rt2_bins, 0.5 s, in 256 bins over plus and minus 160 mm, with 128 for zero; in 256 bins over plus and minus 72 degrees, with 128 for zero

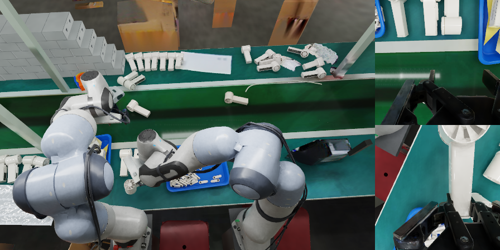R 239 190 108, -12 12 -99, 87 49 -5, 26. L 481 342 227, -2 -4 -100, 2 100 -4, 78. Camera -134 19 1192, 52 -3 -86, -6 -100 -1

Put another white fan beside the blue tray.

0 125 129 82 127 127 129 255 128 129 128 128 128 128 28
